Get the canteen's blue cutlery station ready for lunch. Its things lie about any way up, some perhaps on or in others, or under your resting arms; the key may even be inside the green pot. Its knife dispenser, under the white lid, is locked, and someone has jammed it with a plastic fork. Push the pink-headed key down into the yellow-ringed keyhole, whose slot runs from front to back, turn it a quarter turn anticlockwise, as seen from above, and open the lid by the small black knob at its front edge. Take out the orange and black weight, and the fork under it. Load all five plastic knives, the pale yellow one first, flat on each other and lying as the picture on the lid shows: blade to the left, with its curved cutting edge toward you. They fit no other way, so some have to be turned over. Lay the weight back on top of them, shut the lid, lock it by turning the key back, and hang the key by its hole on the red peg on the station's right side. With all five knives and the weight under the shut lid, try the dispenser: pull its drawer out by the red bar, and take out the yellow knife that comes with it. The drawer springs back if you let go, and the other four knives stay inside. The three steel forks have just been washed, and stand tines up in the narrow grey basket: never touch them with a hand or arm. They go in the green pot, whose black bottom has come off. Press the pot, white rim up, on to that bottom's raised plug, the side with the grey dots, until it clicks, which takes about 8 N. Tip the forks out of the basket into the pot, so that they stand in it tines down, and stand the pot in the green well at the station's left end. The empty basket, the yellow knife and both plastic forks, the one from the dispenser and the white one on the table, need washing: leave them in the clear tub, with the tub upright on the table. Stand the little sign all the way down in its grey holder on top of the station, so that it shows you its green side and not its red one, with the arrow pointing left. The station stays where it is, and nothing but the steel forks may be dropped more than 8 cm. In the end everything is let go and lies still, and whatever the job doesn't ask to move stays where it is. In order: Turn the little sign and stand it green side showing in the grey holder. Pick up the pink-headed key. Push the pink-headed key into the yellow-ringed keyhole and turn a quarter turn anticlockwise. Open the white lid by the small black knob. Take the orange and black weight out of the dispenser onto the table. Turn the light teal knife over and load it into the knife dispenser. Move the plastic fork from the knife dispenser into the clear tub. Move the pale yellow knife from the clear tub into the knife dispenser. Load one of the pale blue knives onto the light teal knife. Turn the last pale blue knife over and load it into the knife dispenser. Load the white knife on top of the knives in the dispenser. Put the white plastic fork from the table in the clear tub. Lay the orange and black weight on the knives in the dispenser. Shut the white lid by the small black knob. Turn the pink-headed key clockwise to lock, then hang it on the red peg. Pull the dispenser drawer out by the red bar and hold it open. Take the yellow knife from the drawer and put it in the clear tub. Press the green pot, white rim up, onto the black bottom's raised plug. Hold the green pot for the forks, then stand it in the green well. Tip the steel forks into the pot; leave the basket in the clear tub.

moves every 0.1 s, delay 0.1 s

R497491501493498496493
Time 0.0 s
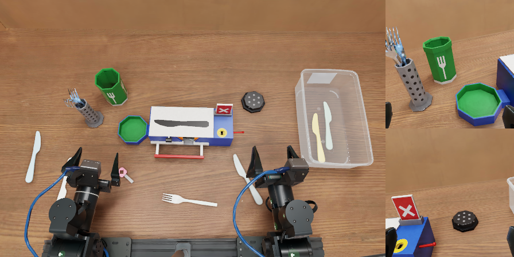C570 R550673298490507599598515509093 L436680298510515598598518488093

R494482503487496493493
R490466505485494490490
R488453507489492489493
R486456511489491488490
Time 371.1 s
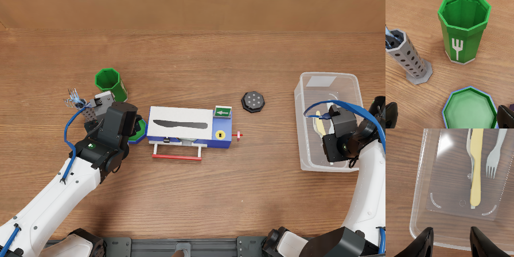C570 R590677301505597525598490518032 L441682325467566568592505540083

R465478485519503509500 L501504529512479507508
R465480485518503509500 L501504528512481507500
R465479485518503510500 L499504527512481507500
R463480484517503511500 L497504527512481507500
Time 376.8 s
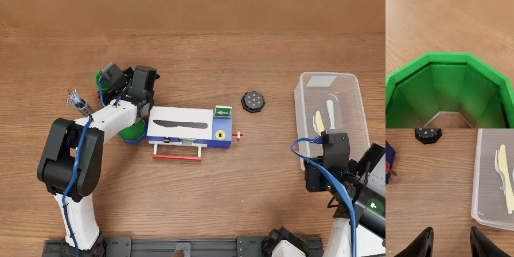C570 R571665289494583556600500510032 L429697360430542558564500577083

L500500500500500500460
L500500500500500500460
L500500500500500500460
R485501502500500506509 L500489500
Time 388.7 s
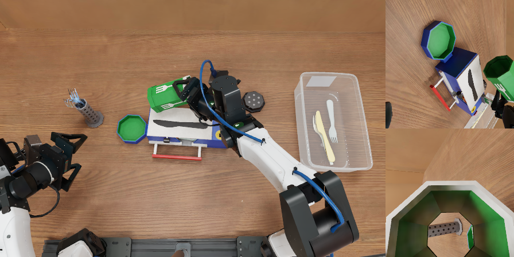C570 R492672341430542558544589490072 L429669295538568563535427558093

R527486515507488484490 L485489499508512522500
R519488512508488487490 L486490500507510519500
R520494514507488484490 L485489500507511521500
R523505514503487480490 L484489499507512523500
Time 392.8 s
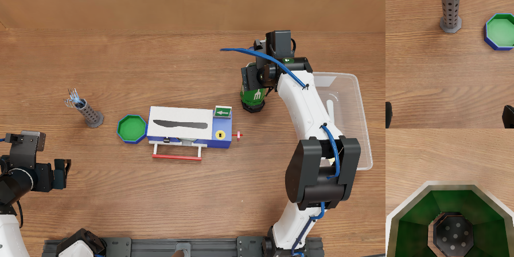C570 R546686359490589544598500521072 L411668288505582557600499492093

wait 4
R502500502
R504501503499500499490
R506502504
R507503505
R506502506
R503499505
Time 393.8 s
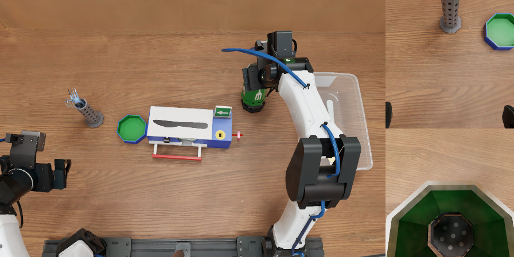C570 R548688359490590543598500521072 L412668288505582557600499492093

R501501506
R501504506
R501507505
R501511504
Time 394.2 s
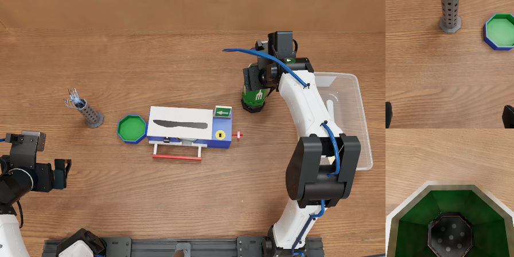C570 R548688360490589544598500521072 L412668288505582557600499492093

R501512501
R501512499
R501509496
R502507494
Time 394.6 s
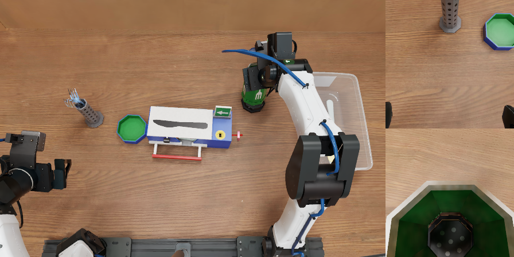C570 R548689360490589545598500521072 L412668288505582557600499492093

R502505491
R503501491
R503498490
R503498487
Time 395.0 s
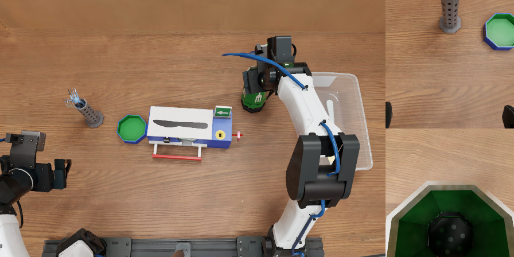C570 R548691359490589544598500522072 L412668288505582557600499492093

R504498485505500501490
R504498483509500502490
R504498483509500502490
R503498487505500501490
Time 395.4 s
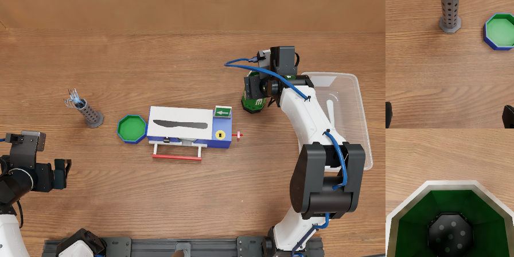C570 R549692356489585551598500522072 L412668288505582557600499492093

R503498489504500501490
R503498489506500501490
R503498488507500501490
R503499487507500501490
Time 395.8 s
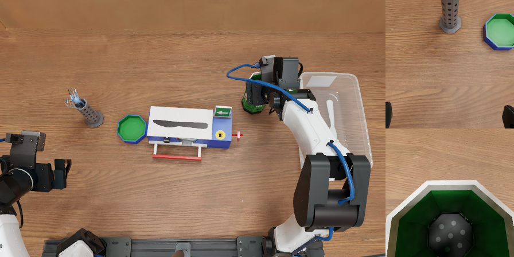C570 R550691353487580558598500522072 L412668288505582557600499492093

R503500489505500501490
R502500492
R502501494
R502501495
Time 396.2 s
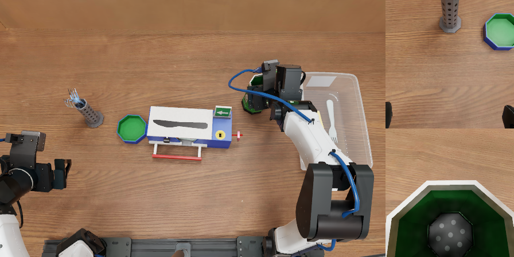C570 R550691351486576563598500522072 L412668288505582557600499492093

R501501495
R501501495
R502501496
R501500497
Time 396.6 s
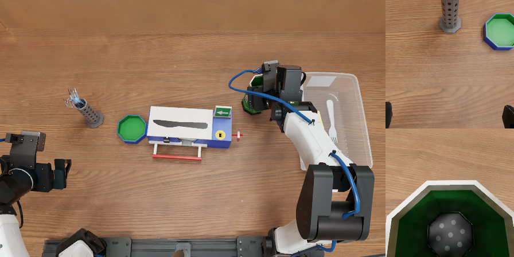C570 R550691351486576563598500522072 L412668288505582557600499492093

R501500498
R501500498
hold
hold
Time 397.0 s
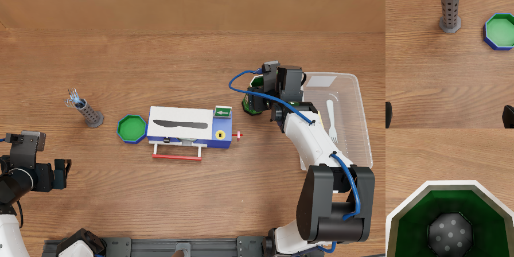C570 R550691350486576563598500522072 L412668288505582557600499492093

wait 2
R501508496497501500490
R502515492495501501490
R502528484490501501490
R503540476485501500490
R502541476485501500490
R502550471482501499490
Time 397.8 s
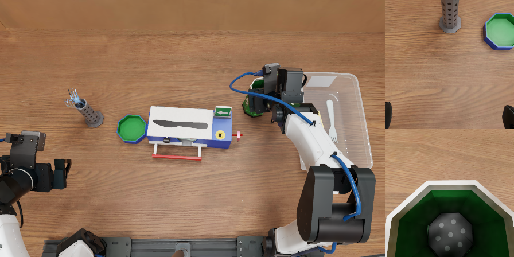C570 R551692349485578561598501522073 L412668288505582557600499492093

R503560465478502499490
R503563463477502499490
R503560465478502499490
R503560466478502499490
R502543478485502500490
R500526490492501500490
R499511501499501501490
R498497511505500502490
R498492509504500502490
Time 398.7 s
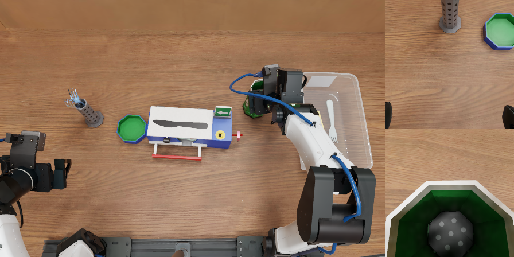C570 R551693348485578561597501522073 L412668288505582557600499492093

R499487508
R499481508
R499475508503501501490
R499476510504500501490
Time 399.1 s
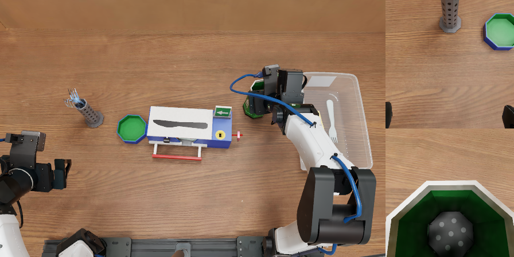C570 R551693347485579560598501522073 L412668288505582557600499492093

R498476513506500501490
R499477515507500501490
R498477515507500501490
R499477515507500501490
R499477515507500501490
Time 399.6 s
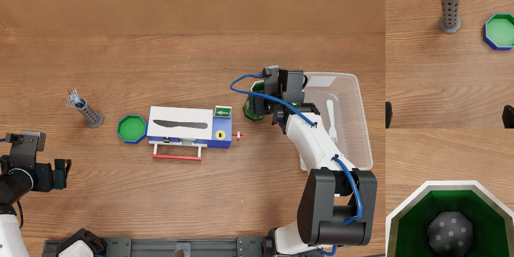C570 R551692346485580558598502522073 L412668288505582557600499492093

R499477515507500501490
R499481512506500501490
R498488507504500501490
R498494503
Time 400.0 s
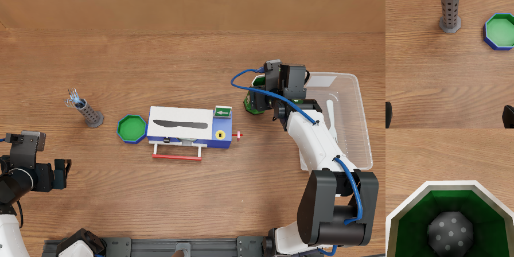C570 R551688349485578561598501522073 L412668288505582557600499492093

R498495502
R498495502
R499496501
R499496501
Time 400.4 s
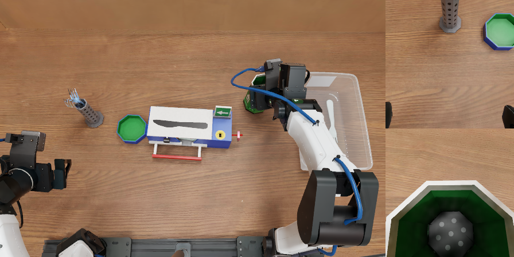C570 R551688350485577562598501522073 L412668288505582557600499492093

R499498501
hold
hold
hold
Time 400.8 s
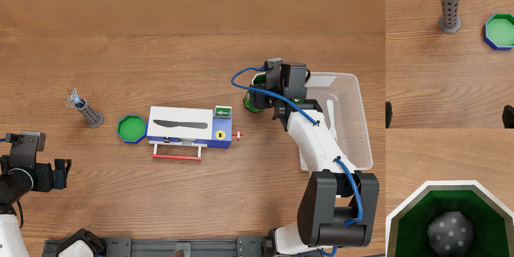C570 R551687350485576563598501522072 L412668288505582557600499492093

hold
R489490501503496496490
R478480503506491492490
R478478503507490491490
R474474503509488489490
R475475502509487486490
R479482502507489487490
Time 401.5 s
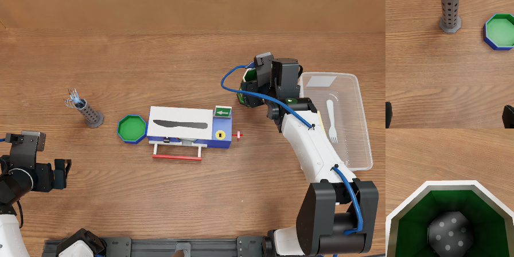C570 R542679351482572567595494532072 L412668288505582557600499492093

R476479501509488486490 L514492503495499494500
R473477499511487485490 L527483505490497489500
R468475497514485484490 L534477509488495486500
R466474494515484484490 L533480509487492485500
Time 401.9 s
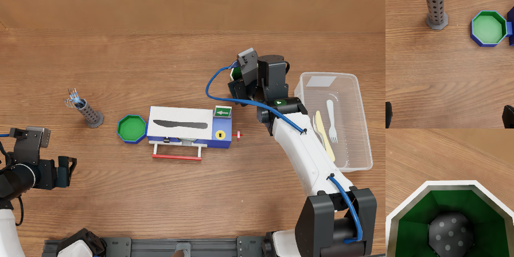C570 R533672351479566572588480544072 L418664288513585551599491490093

R478487493509489487490 L521488506490491489500
R480495488508490487490 L521492506490490489500
R478499486509490486490 L526492505488491488500
R481504486507492488490 L522494505490493490500
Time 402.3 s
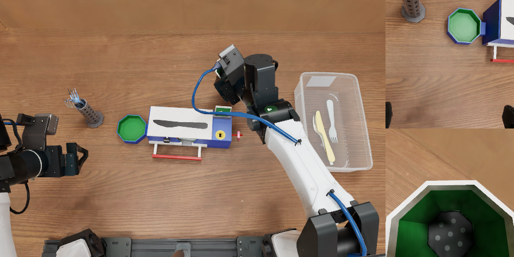C570 R522661350474555579578465551072 L427659290524588540597476496093

R479506481506491488490 L522495506491493489500
R478509478507491488490 L526495505490493488500
R479511478507492488490 L527495505490494488500
R477510474507492489490 L528496505490494488500
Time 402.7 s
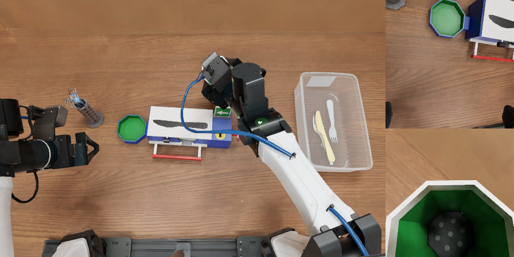C570 R513656345467546582569453555072 L435658292532589532594465503093

R478510472507493489490 L529497505489494487500
R478510471507494490490 L529498505489495487500
R479511469507495491490 L529498505489494487500
R482513467506496491490 L529498504489495487500
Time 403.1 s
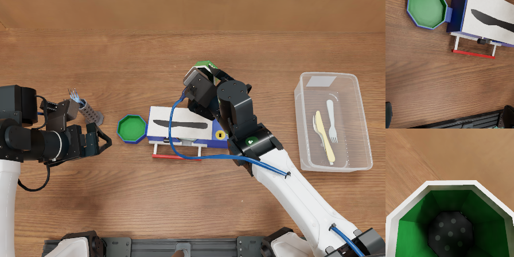C570 R503652336459538583561444556072 L443657294541588524589455511093

R483516465505497491490 L530497504489495487500
R491517476503499492490 L523498502492496490500
R494520475502500492490 L523499502491496490500
R495524471502501493490 L525499503491496489500
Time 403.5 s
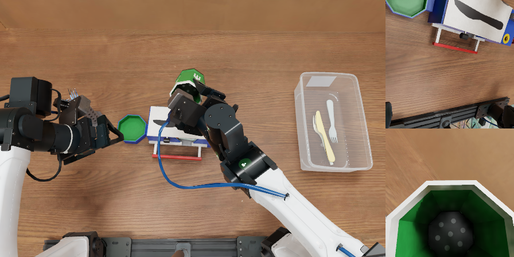C570 R495650325454532583556438555072 L450657295550585517583447519093

R492526463502501493490 L529500504489496488500
R496524473501502493490 L522499504492497491500
R502527475500503493490 L523499504492497490500
R504532472500504494490 L525500505492497489500
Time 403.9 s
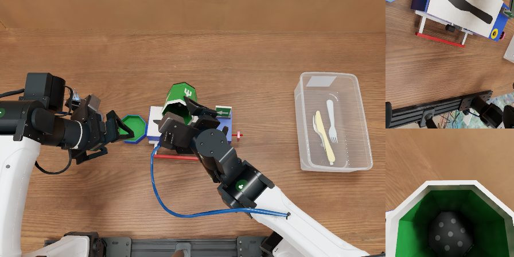C570 R490651314450529582553435555072 L457657296558581511576441527093

R503537464500504494490 L530502505490497488500
R504533475499504494490 L523502502491497490500
R508534478499506494490 L523505501490497490500
R510536475499506495490 L525508501489497490500
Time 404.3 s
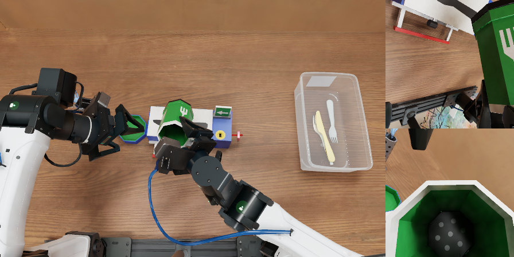C570 R488655303448528581551434555072 L464656299566575509569435531093

R509541467499505495490 L529513500486497488500
R509537477499506495490 L523514497486497491500
R511529491499507494490 L524515496485497490500
R513523501499508494490 L526516497486497489500
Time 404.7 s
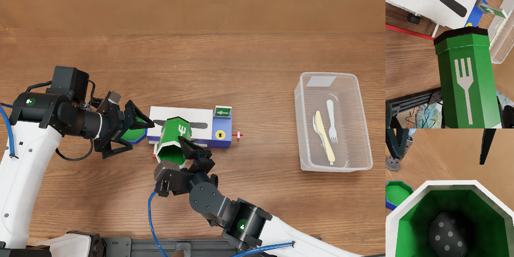C570 R487661293447527580550434556072 L470658301573568506562431538093

R512521502499507494490 L527518497485498489500
R510521501499505494490 L522516495485498491500
R509522500499504494490 L518514494488499494500
R508522500499504494490 L516513493490499495500
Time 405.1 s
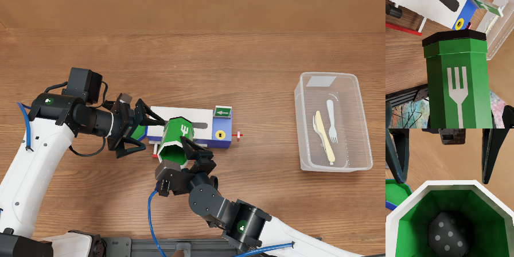C570 R488661294450527582552434554072 L477661303579561502554429544093

R507518500499503494490 L515514493491499497500
R504511501499502496490 L513514492491499498500
R502508501500501497490 L512514492492500498500
R501507500 L511514493493500498500
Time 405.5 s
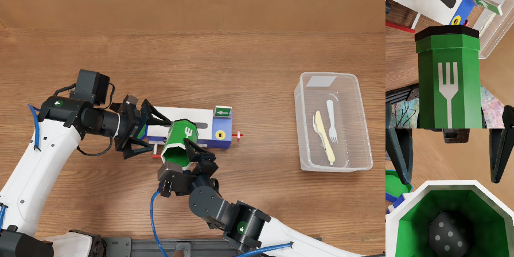C570 R490664294453529583551432552072 L480662303581558501551428547093

R500506500 L511514493493500498500
R499502500 L509513492493500499500
L507511492493500500500
L505510493494500500500
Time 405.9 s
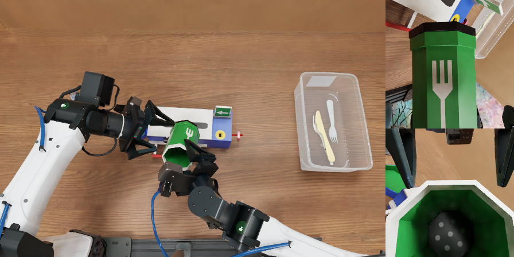C570 R491666294454530584551432553072 L483664303582557501550428548093

L504509493495501500500
L504510493495501500500
L504510493495501500500
L503508495496501500500
